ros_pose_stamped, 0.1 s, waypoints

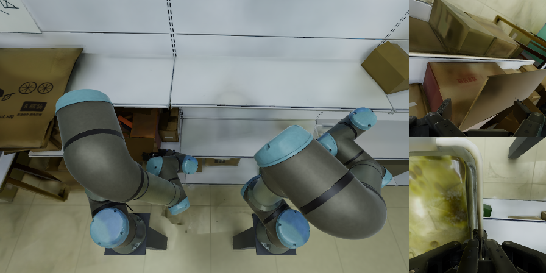R 356 -554 324, 15 -11 -98, -2 99 -12, 5. L 376 257 196, 45 68 -59, -44 74 52, 88. Camera -80 9 1193, 48 -2 -87, 0 -100 2
right_pose: {position: {x: 0.3564, y: -0.5537, z: 0.3236}, orientation: {x: -0.013, y: 0.995, z: -0.057, w: 0.076}}
right_gripper: {position: 0.0050}
left_pose: {position: {x: 0.3763, y: 0.2571, z: 0.1959}, orientation: {x: -0.132, y: 0.881, z: 0.339, w: 0.304}}
left_gripper: {position: 0.0876}

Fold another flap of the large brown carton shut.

right_pose: {position: {x: 0.3164, y: -0.5238, z: 0.3836}, orientation: {x: 0.013, y: 0.995, z: -0.082, w: 0.048}}
right_gripper: {position: 0.0000}
left_pose: {position: {x: 0.3463, y: 0.2671, z: 0.1759}, orientation: {x: -0.137, y: 0.862, z: 0.404, w: 0.273}}
